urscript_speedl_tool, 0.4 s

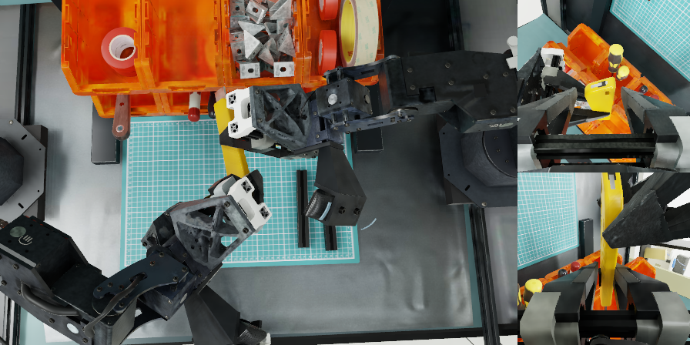R -32 500 129, -77 64 -8, -64 -77 -3, 12. L -27 487 67, 46 68 58, -69 68 -24, 48. Camera 810, -1 98 18, 100 1 0

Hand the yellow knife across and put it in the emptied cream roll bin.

speedl(in_tool([-0.001, -0.001, 0.000, 0.01, -0.01, 0.00]), a=5) # right
rq_move(255) # right
speedl(in_tool([0.001, 0.000, -0.002, 0.02, 0.01, -0.01]), a=5) # left
rq_move(255) # left
